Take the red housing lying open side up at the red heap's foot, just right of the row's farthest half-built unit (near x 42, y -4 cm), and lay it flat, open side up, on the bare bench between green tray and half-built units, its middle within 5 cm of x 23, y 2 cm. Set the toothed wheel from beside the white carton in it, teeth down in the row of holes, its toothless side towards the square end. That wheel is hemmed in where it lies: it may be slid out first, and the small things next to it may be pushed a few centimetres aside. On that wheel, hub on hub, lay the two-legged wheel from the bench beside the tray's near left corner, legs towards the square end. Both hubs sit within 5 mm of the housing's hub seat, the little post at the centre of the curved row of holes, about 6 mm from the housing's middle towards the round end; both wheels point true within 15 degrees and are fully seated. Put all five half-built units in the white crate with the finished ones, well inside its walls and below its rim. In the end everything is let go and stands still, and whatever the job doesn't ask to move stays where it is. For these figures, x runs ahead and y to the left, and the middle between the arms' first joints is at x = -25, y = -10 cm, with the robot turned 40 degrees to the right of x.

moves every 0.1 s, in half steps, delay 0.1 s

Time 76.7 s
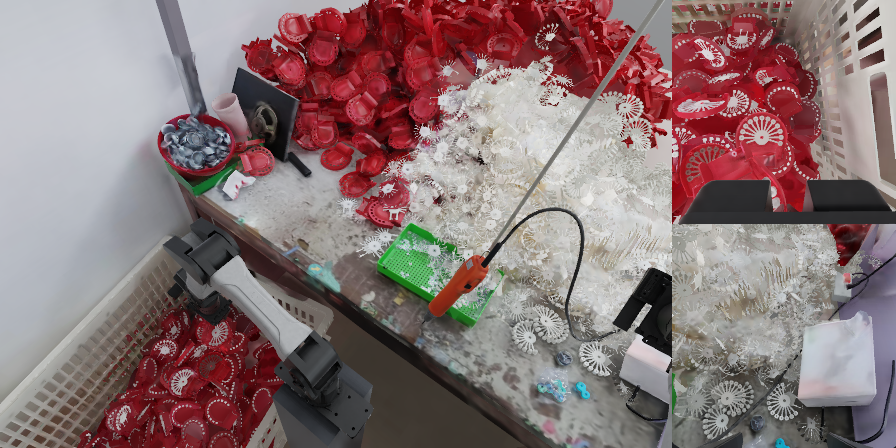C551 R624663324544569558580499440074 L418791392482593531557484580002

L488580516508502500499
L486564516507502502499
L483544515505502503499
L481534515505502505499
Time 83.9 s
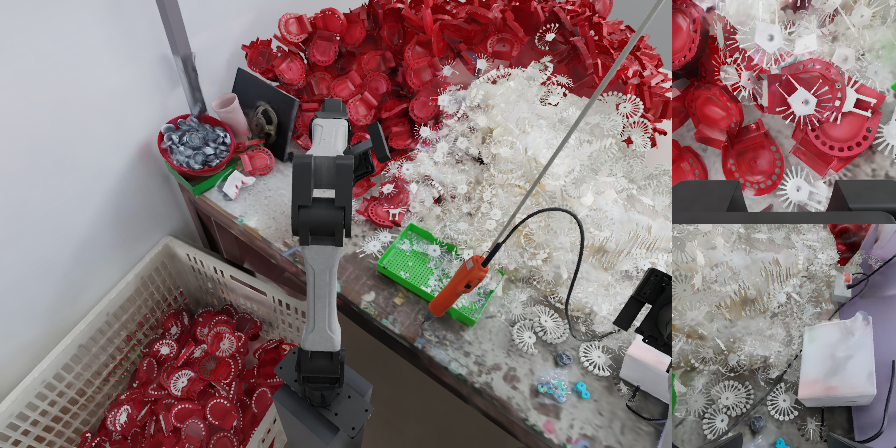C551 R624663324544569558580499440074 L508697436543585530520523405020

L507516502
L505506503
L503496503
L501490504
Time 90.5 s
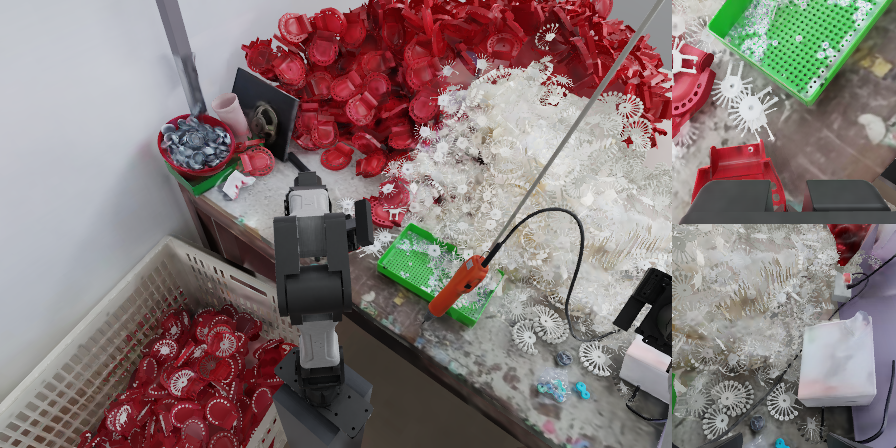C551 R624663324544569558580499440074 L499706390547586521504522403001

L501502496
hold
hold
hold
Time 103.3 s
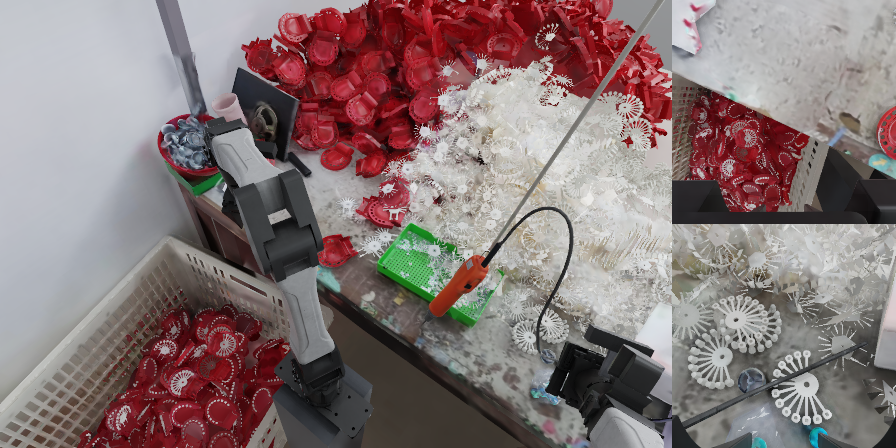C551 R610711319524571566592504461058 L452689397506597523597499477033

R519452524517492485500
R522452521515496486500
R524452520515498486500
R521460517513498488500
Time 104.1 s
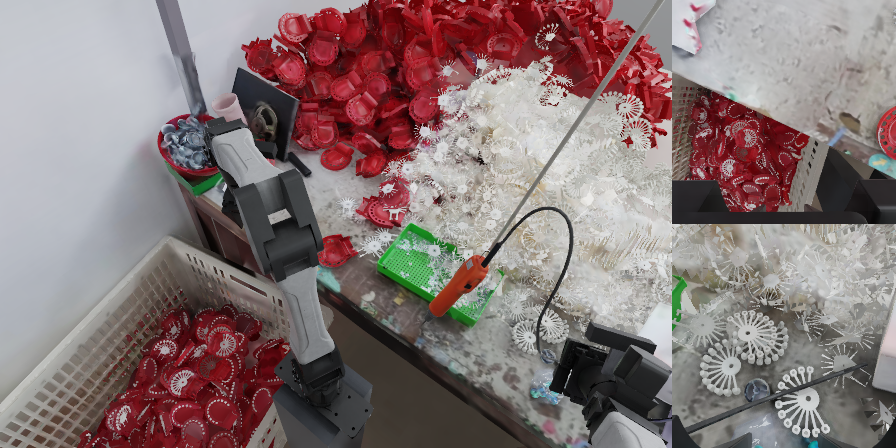C551 R611707322524566571594501467058 L452689397506597523597499477033

R505490505
R502496501
hold
hold
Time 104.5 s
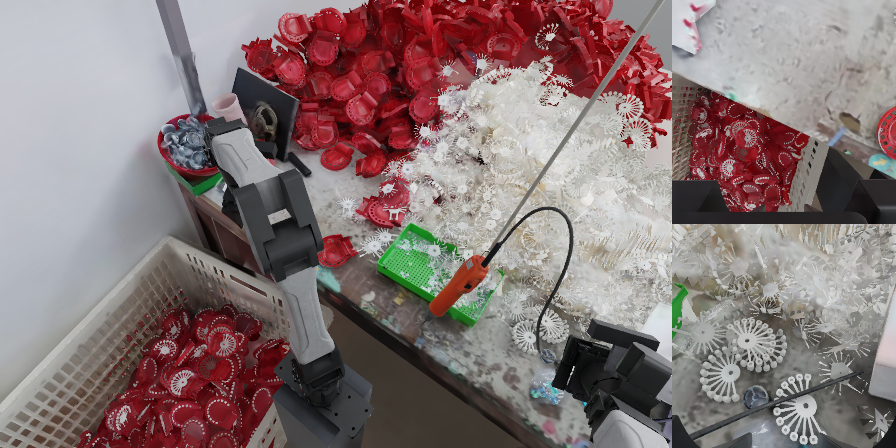C551 R612705323525565572594500467058 L452689397506597523597499477033

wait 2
R483476492504484484493
R465450485508468467493
R450436484510458454491
R433452481504452453500
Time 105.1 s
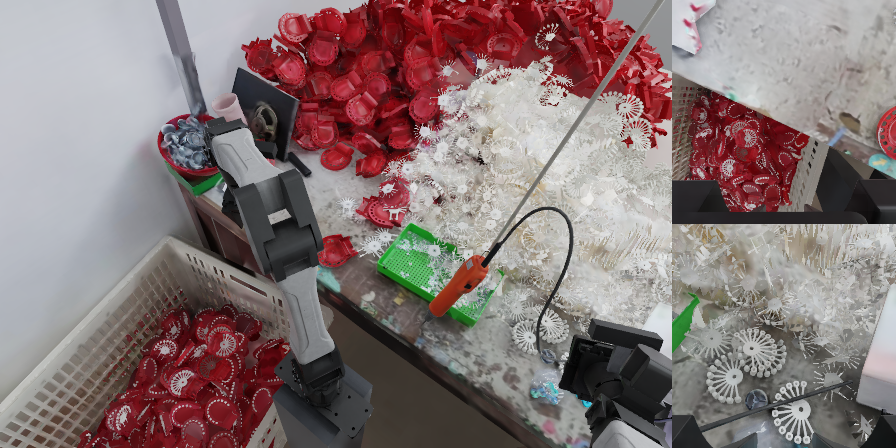C551 R611696322527558577596491473048 L452689397506597522597499477033

R422480486497454459492
R422488494494460464500
R421494501495468466493
R424494502494474469500
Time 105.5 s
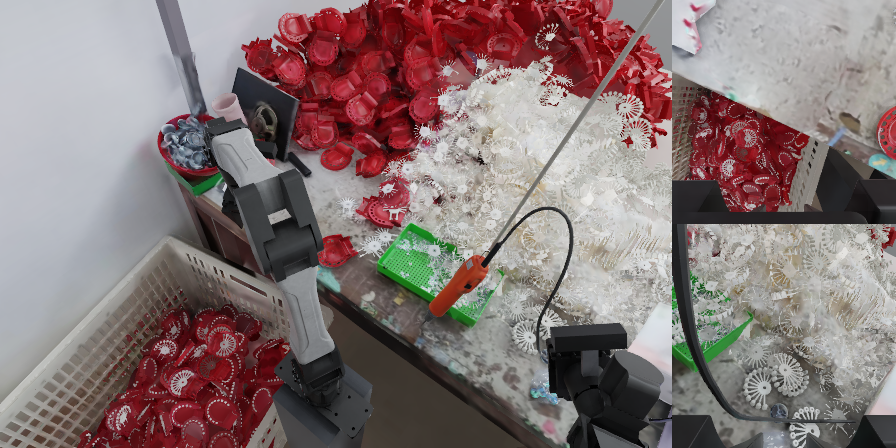C551 R598685322518547586595470497038 L452689397506597522597499477033

R456508497494486477500
R490522492491498488500
R506526490492504494500
R502528491491502496500
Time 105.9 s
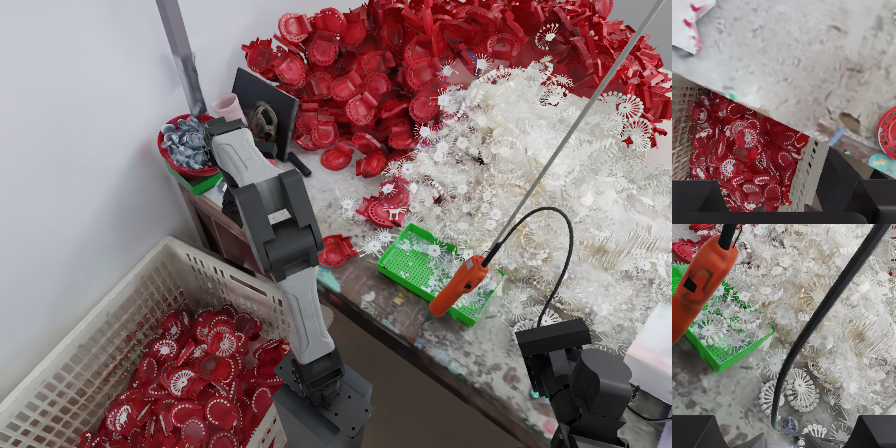C551 R591681323515545588591459505035 L452689397506597522597499477033

R498528492491502498500
R497528495492500500500
R497528495492500500500
R497526495492500502500
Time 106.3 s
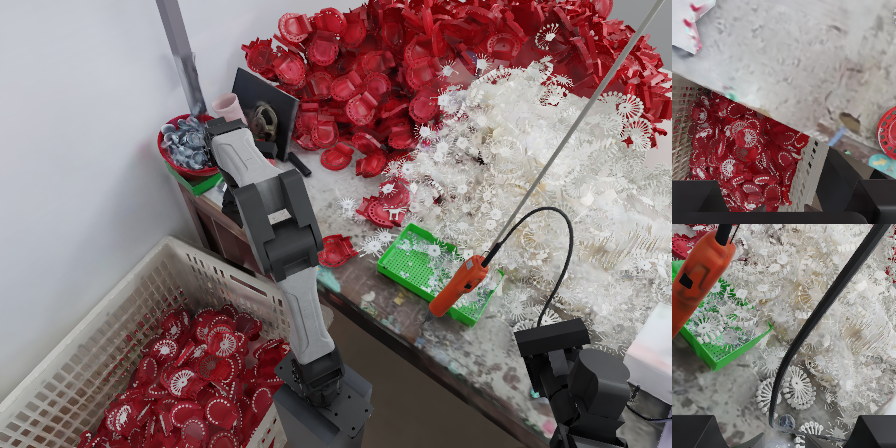C551 R591682323517545588591458504035 L452689397506597522597499477033

R497520497
R498510499
R498506499
hold
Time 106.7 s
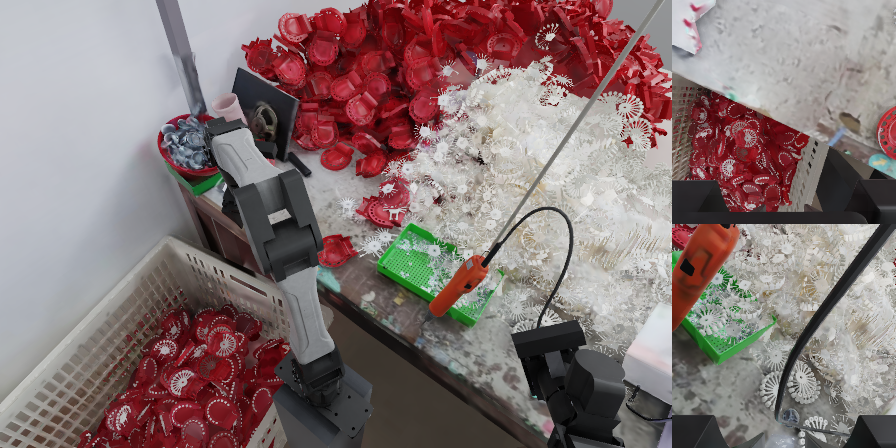C551 R591684322517547586591458506035 L452689397506597522597499477033

hold
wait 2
R499506511
R499512521
R499516527502500499494
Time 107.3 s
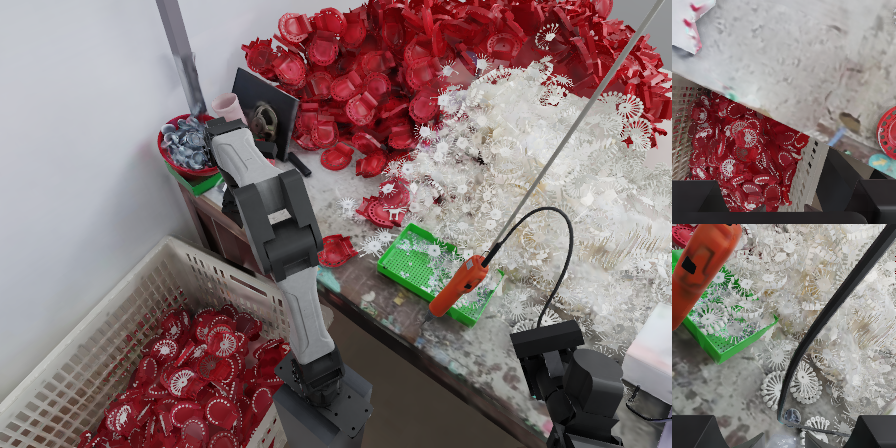C551 R591685323516548586591458506035 L452689397506597522597499477033

R501518527502500499494
R501518527500500500493
R501518527
R501510518
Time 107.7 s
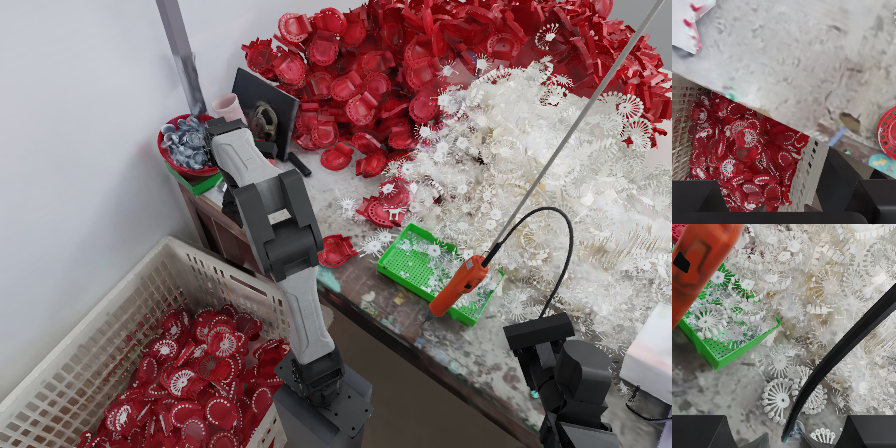C551 R590689328516548586590458507026 L452689397506597522597499477033

R500504508
R501498504502502501476
R501494504504502501476
R501496504502502501489
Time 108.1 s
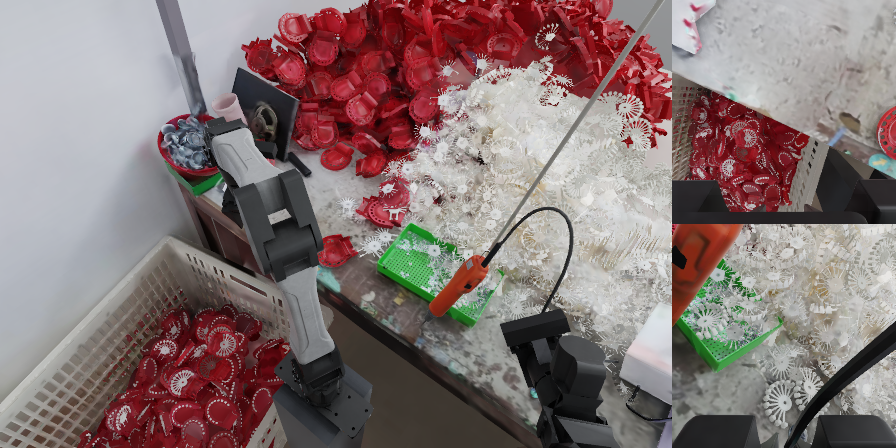C551 R590690329516549586590457508007 L452689397506597522597499477033

R501496504
R501496502
R501496502
R499490504499496498496
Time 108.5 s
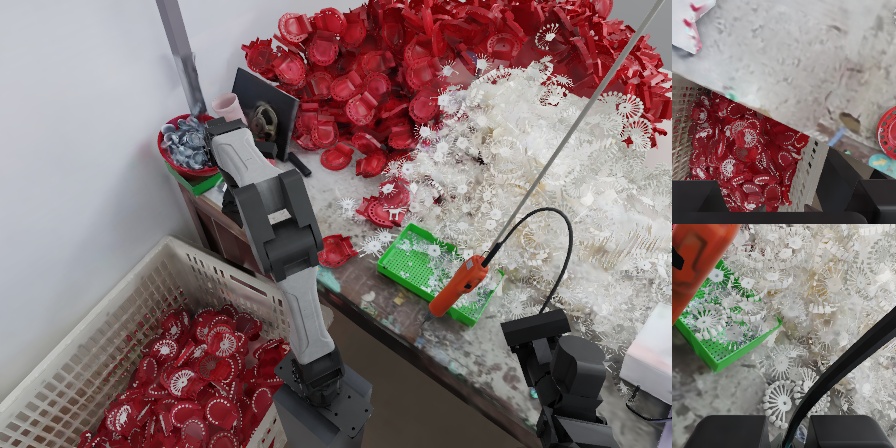C551 R590690329516548586590458507004 L452689397506597522597499477033

R500486506497494497496
R500480508497490495496
R501470512498488494496
R511458524497480490496
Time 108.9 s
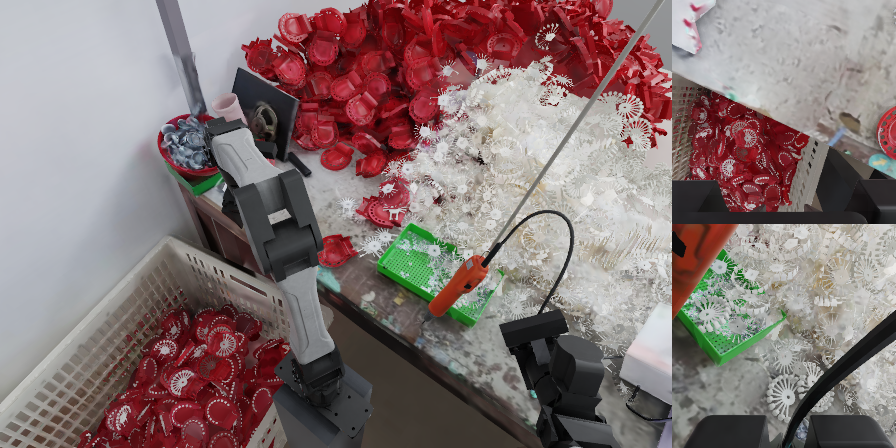C551 R590692328515552584590458510004 L452689397506597522597499477033

R517456531495472489496
R526458536492466486496
R529460538491462484496
R531466537494462485496
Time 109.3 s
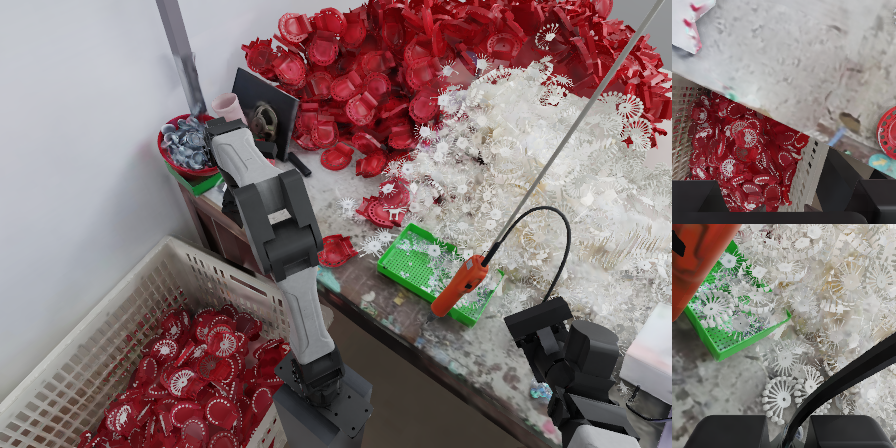C551 R593690331508558581588457522004 L452689397506597522597499477033

R535470536497464488496
R537478531500470492496
R539484531503474495496
R538486527503478497496
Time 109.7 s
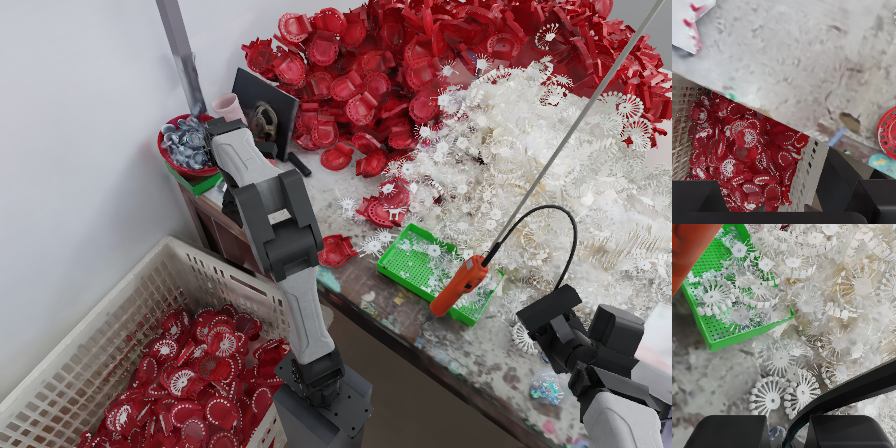C551 R599690334499563577583457536004 L452689397506597522597499477033

R538486525503482497496
R532484520506486498496
R528484517508488498496
R525484514506492500496
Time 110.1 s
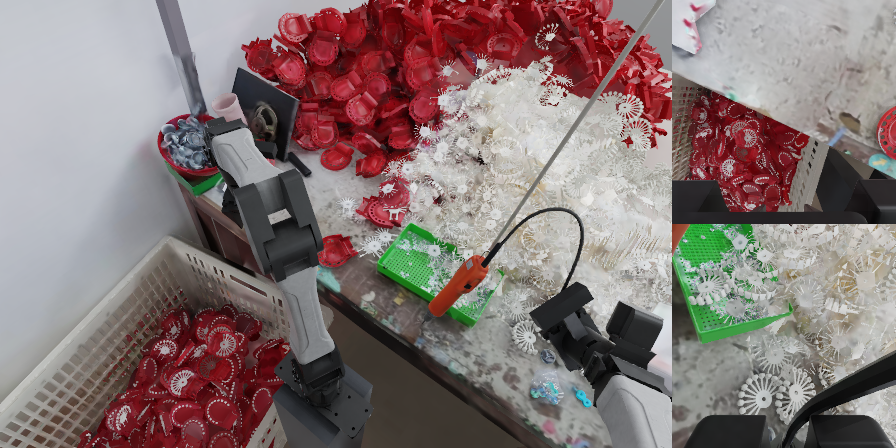C551 R604693336494565576581459541004 L452689397506597522597499477033

R526484514506494500496
R523478515508494498496
R518476514508496498496
R514474513507496496496
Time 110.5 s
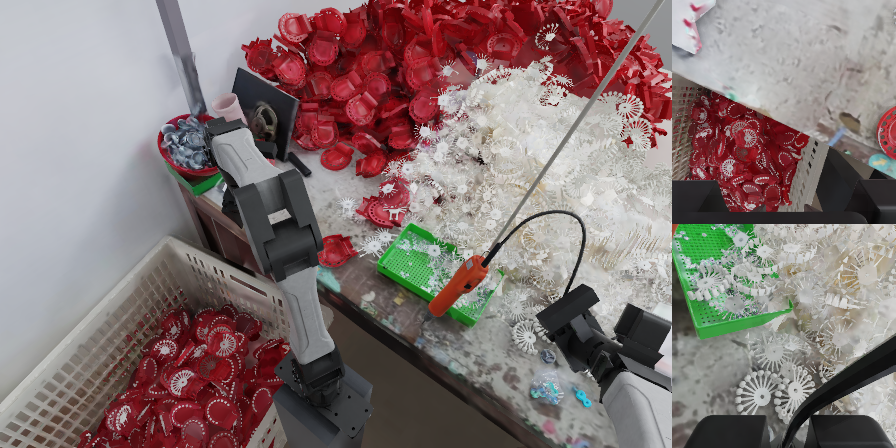C551 R605694336491565576581461543004 L452689397506597522597499477033

R516474512507498496496
R516474512507498496496
R516476512507498496496
R511480511505498497496
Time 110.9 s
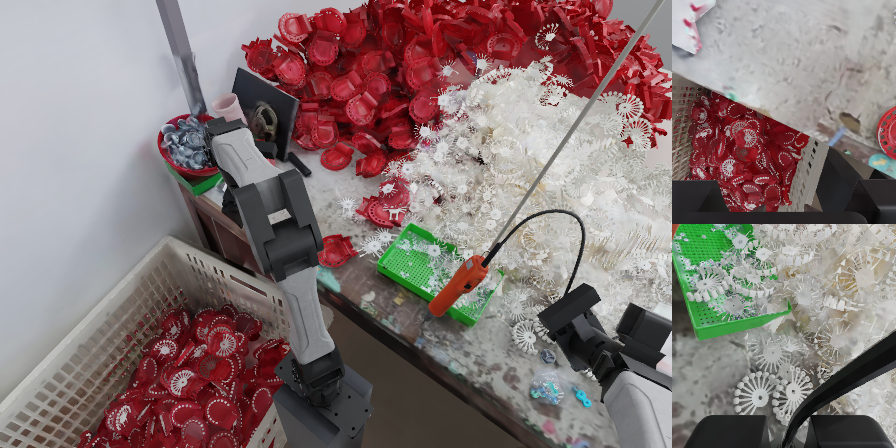C551 R606693337491564577581460543004 L452689397506597522597499477033

R506490507
R503496503
hold
hold
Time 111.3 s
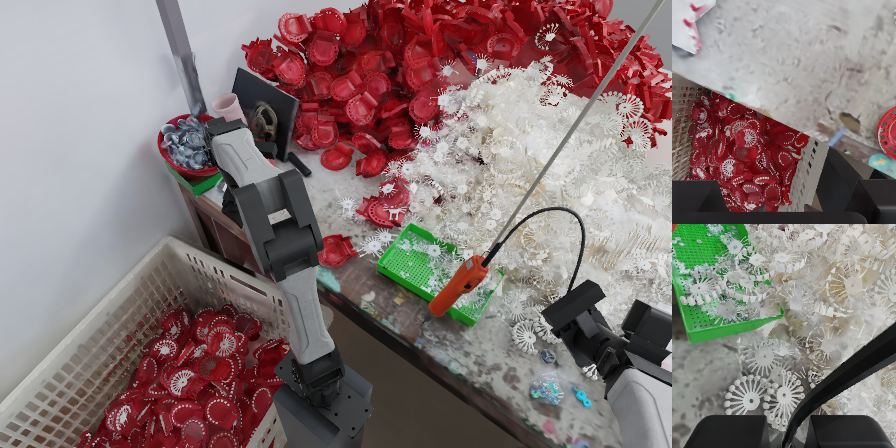C551 R607691338491562578580458543004 L452689397506597522597499477033

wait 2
R500486500500498494496
R501472502501496487496
R502460506501494481496
R503452510504494476496
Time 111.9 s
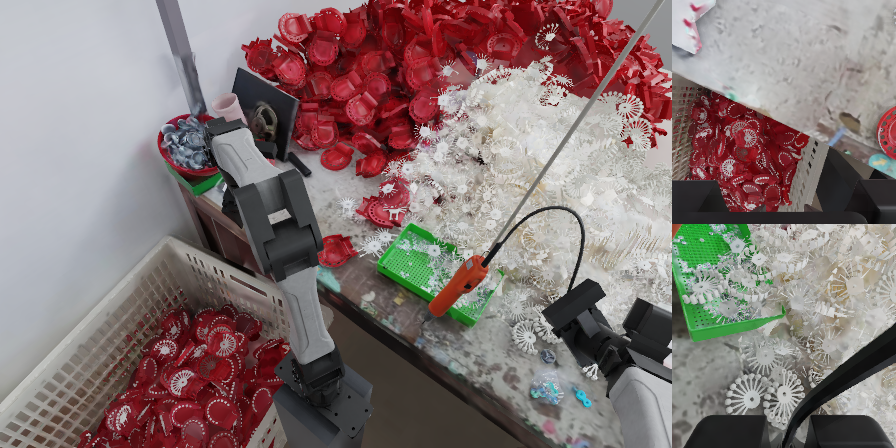C551 R607690338491564577579458544004 L452689397506597522597499477033

R502458514504492478496
R496470518504492482496
R496482518503492489496
R495494518502490493496
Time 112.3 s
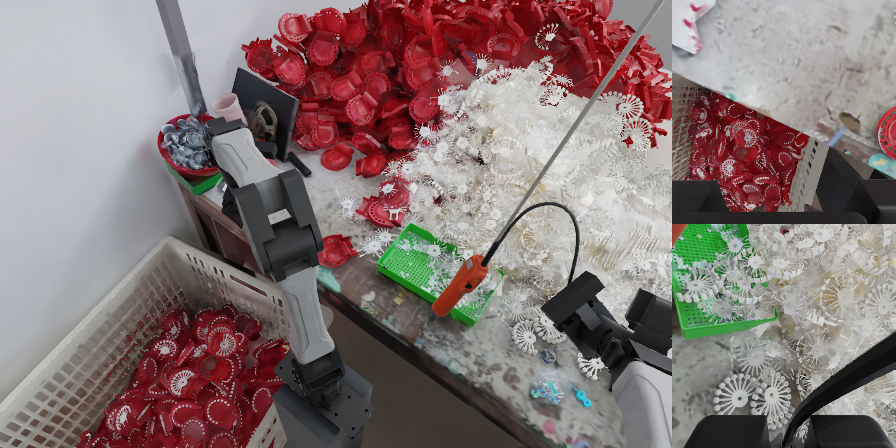C551 R608686340493563577574452546004 L452689397506597522597499477033

R493510512501492502496
R490524509501494510496
R489528505500494516496
R488534501501496520496
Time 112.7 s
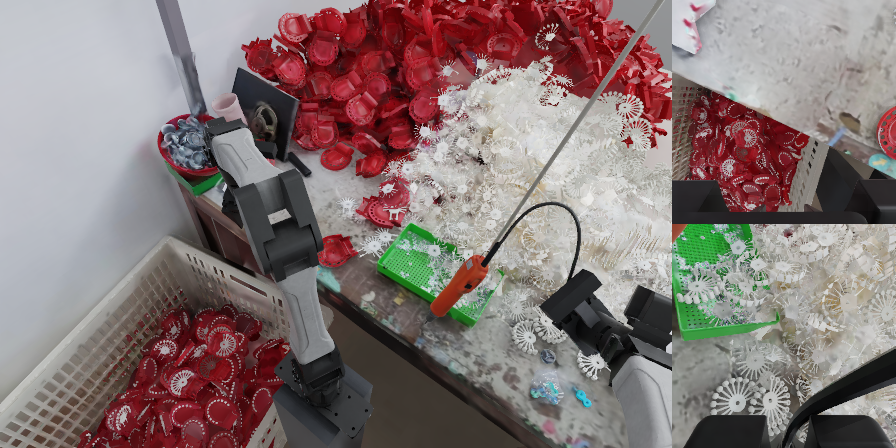C551 R608687342490563577573452549004 L452689397506597522597499477033

R491530496500498516496
R488522495499498513496
R485520492496498509518
R485520492496500507518
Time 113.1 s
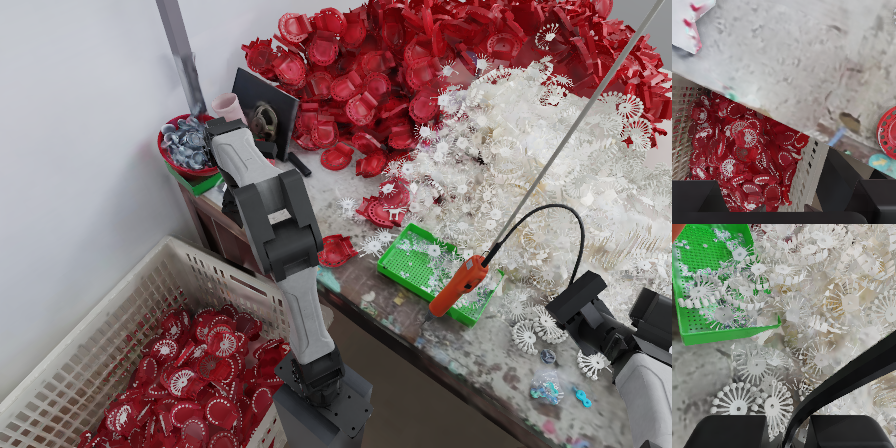C551 R608689343486561578575455549005 L452689397506597522597499477033

R490518492498502507516
R489518491497502505500
R489518491495502505500
R492516492
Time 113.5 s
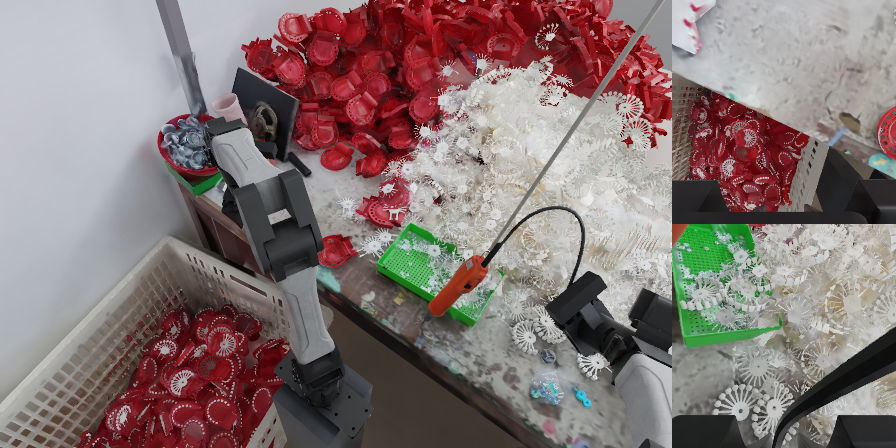C551 R608690342485561578575456549023 L452689397506597522597499477033

R495508495
R497496482
R502482470
R508466462
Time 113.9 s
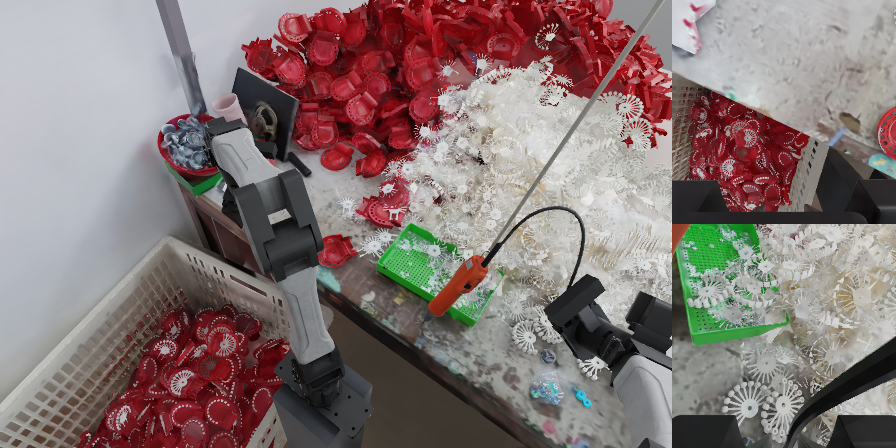C551 R606692340484564575577461550023 L452689397506597522597499477033

R515448463509500494500
R522458467508514500495
R527474468508528506495
R529500463501546518493
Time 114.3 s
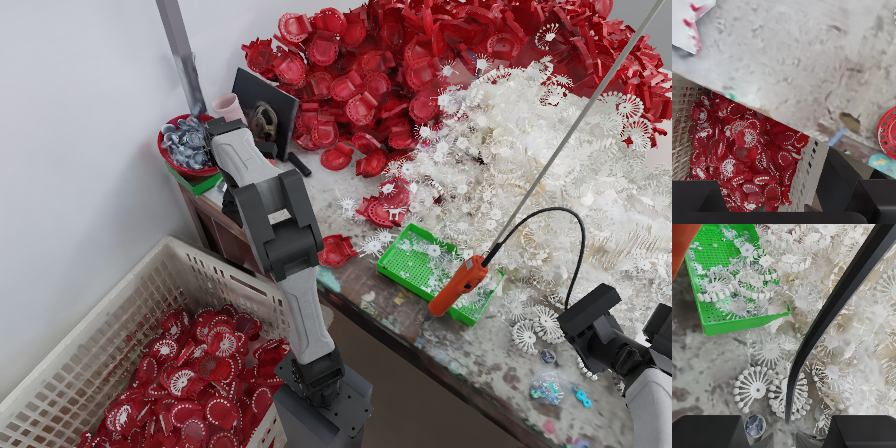C551 R609688333486563576581463546017 L452689397506597522597499477033

R530516457497560528500
R536524457494570533493
R540526456495576535500
R541534462493578535500
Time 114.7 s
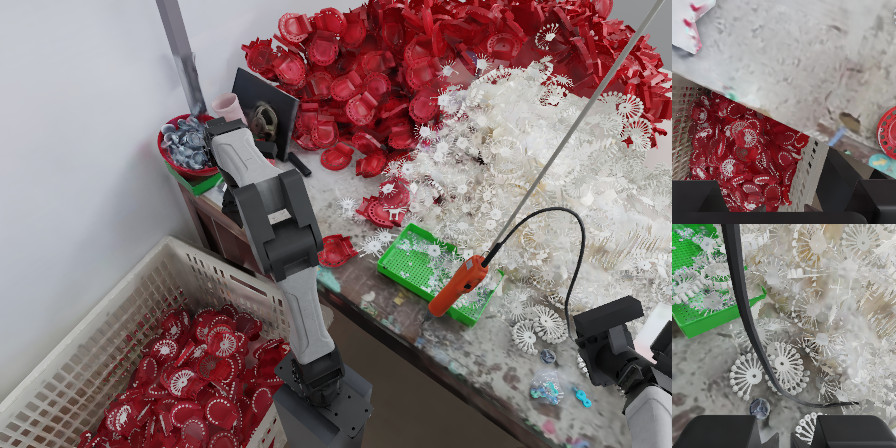C551 R612692328498564577594476522007 L452689397506597522597499477033

R543540466493580535500
R544546470493580535494
R545558469492582538494
R533546475491560527500
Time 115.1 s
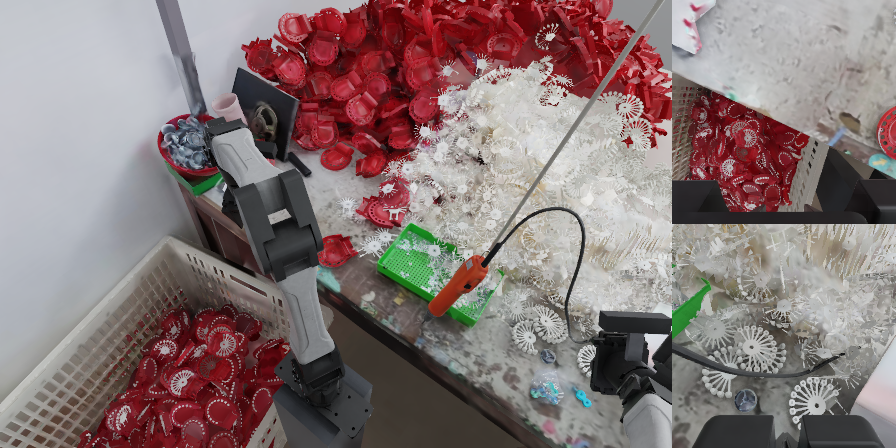C551 R618699323515567573599493486000 L452689397506597522597499477033

R522524482493538514500
R516504491497520505500
R513498494500512500500
R514498496499508498500
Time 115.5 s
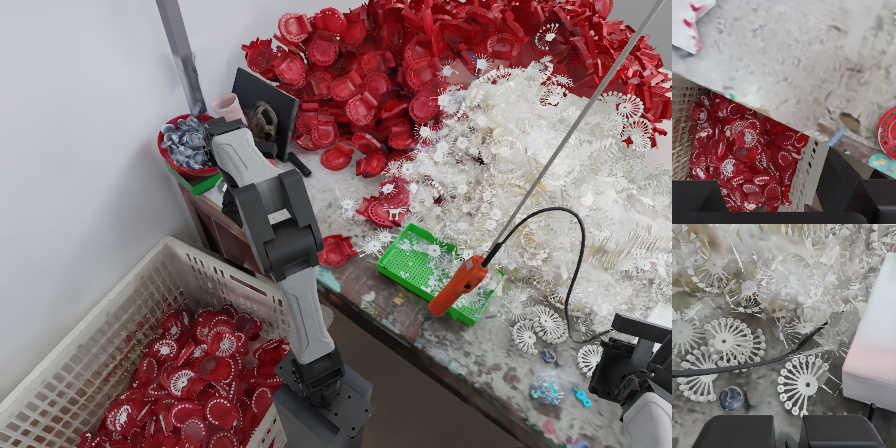C551 R620703321521571567595502468000 L452689397506597522597499477033

R514498496499506496500
R510498497
R508498498
R504498499
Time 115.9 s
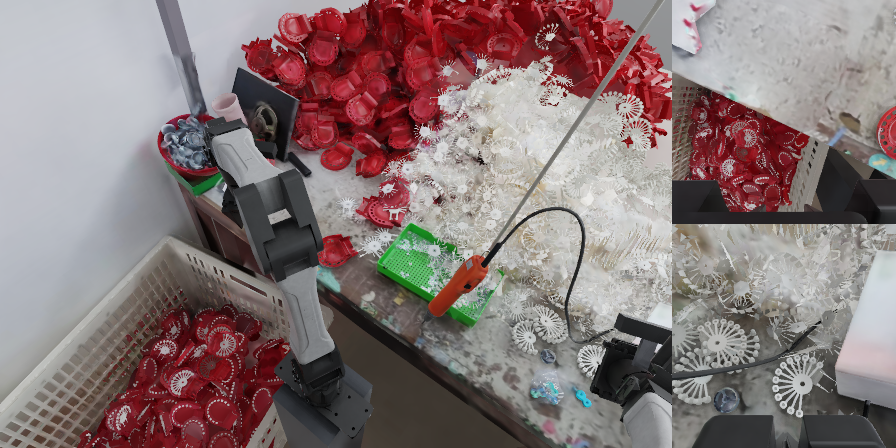C551 R621703320524571566594501465000 L452689397506597522597499477033

hold
hold
hold
R507504517
R513510534
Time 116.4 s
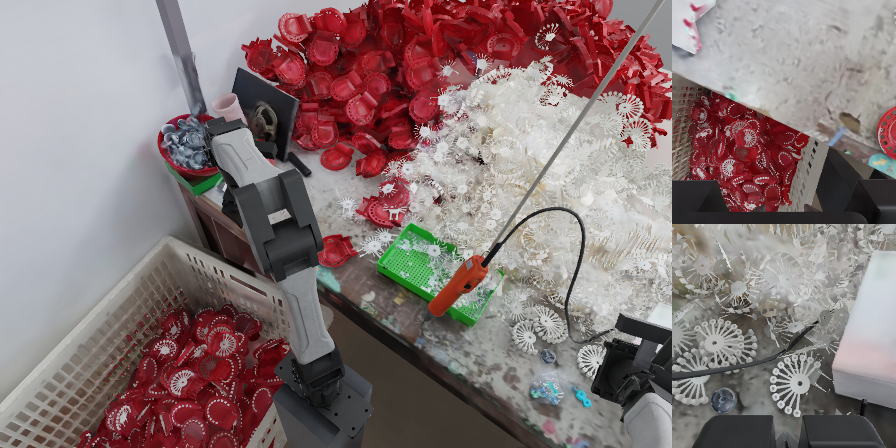C551 R621703321525571566594500465000 L452689397506597522597499477033

R516516543
R518508551
R516498550504496499500
R511500541505496497500
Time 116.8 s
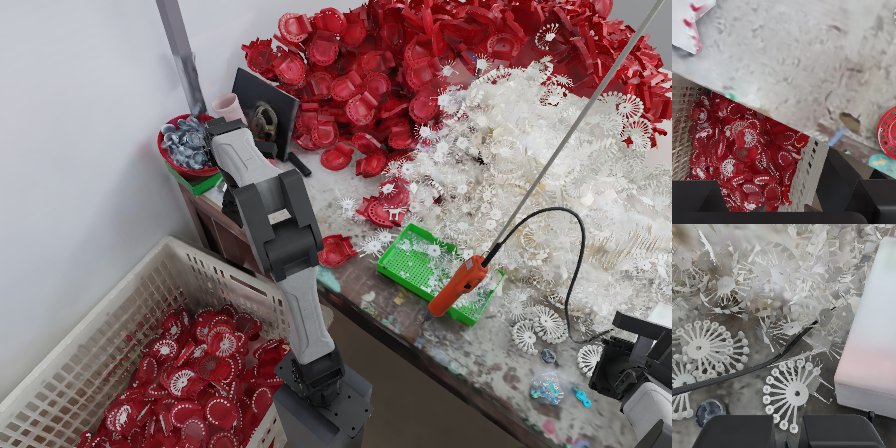C551 R624709324524573564593501464000 L452689397506597522597499477033

R506506529505496497500
R500510523
R501512518
R499516513
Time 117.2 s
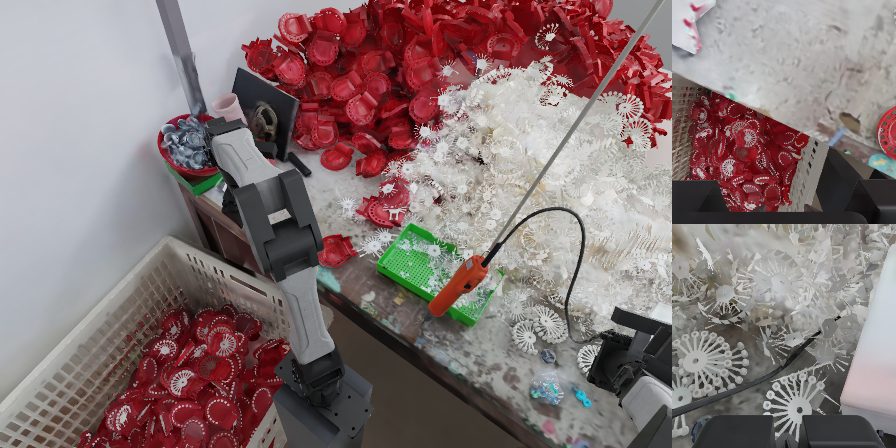C551 R625710327524571566593502464000 L452689397506597522597499477033

R501518510
R502520506
R503516503
R502516501
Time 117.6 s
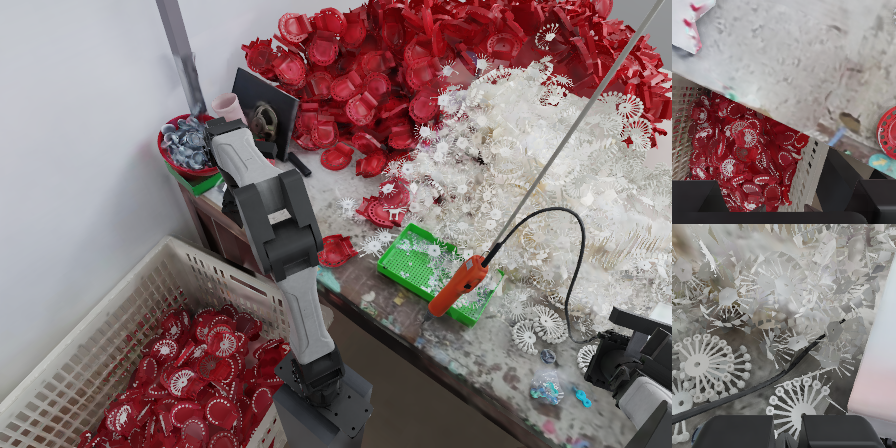C551 R624711329523570568594503465000 L452689397506597522597499477033

R504516501495498497500
R504516499495498497500
R502514499495498497500
R502514499493498496500
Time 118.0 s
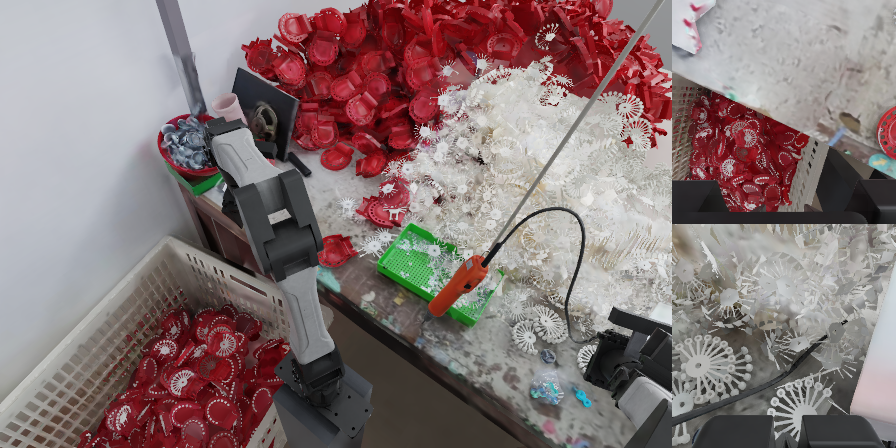C551 R624711329523569568594504465000 L452689397506597522597499477033

R502512499493498496500
R504512499493500496500
R505510497495500495500
R505508497
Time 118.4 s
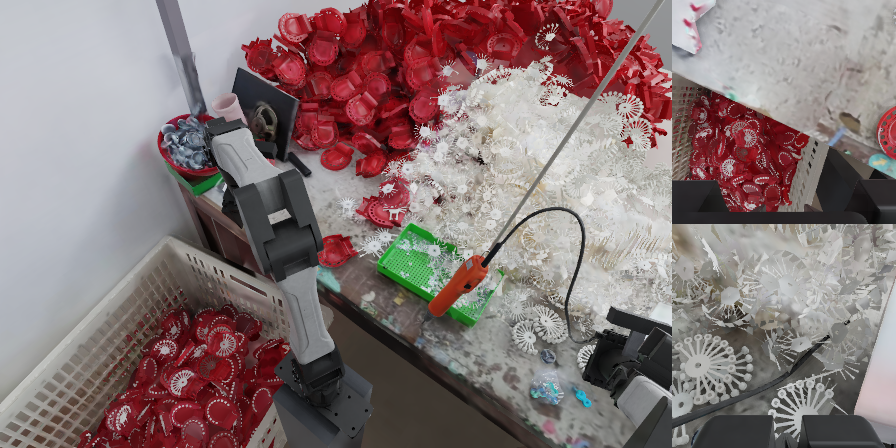C551 R624712329522570568594503466000 L452689397506597522597499477033

R505508497
R505508495
R505508497
R505508497
R505508497
R505508495
R505508495
R505508497
R505508497
R503508495
R500508494
R491510488
R481510484
R471510479
R462508475
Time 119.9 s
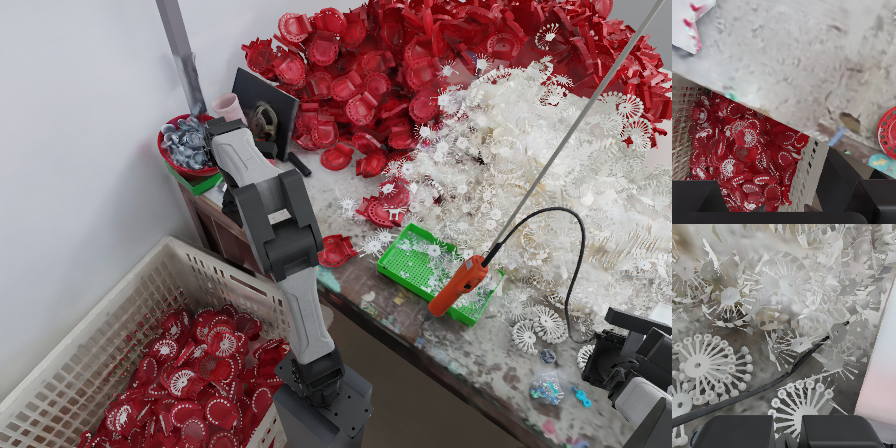C551 R624712329524569568594501466000 L452689397506597522597499477033

R453508471495500503500
R447510473495500505500
R445508473496498507500
R443508474496498509500
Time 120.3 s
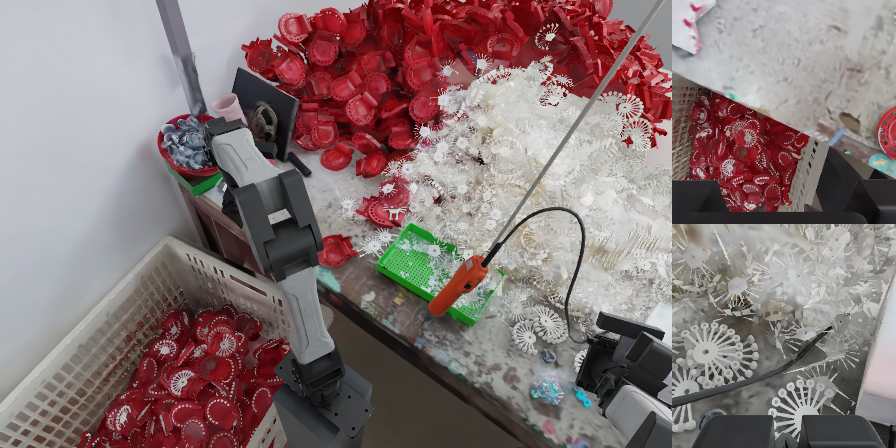C551 R621712326527569567594497465000 L452689397506597522597499477033

R442508476498500509500
R442508476498500509500
R452508482498500509500
R463508487499498511500
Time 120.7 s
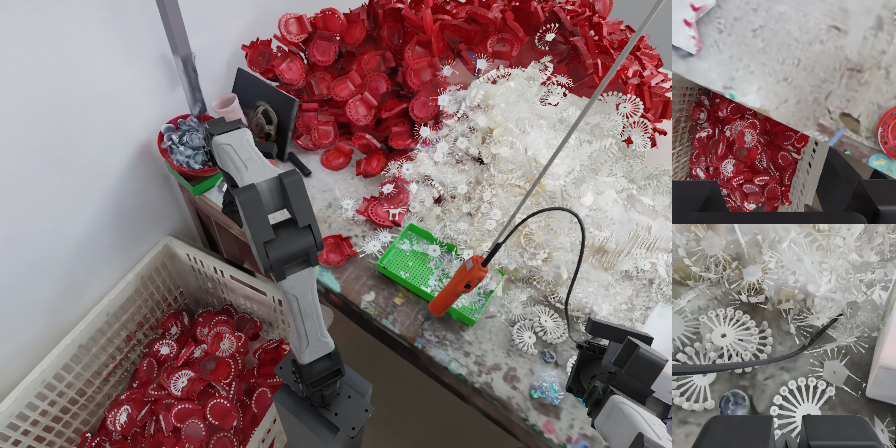C551 R616712324528569566593496465000 L452689397506597522597499477033

R471508491499498511500
R473508491501498510500
R474492495504498507500
R477478498509498504500
